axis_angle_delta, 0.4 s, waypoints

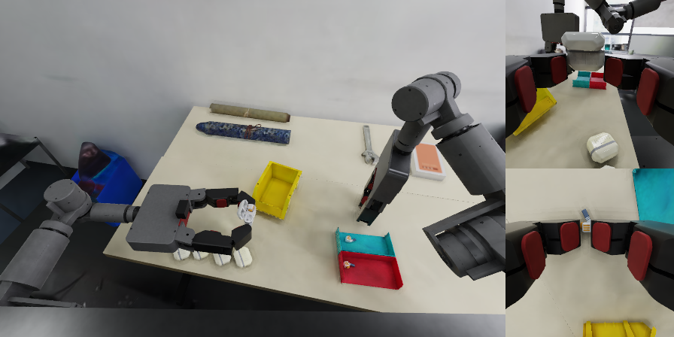R 573 -349 747, 0 1 -100, -90 44 0, 3. L 451 15 899, -5 -100 -1, -100 5 0, 33. Base. Camera 138 0 1439, 67 2 -74, 2 -100 -1

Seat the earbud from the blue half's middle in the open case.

right position: 0.1 -0.2 2.2; rotation: -0.77 -0.36 0.52 0.2; gripper: 0.0
left position: 0.0 0.0 0.0; gripper: 2.4
base: 0.0 0.0 0.0
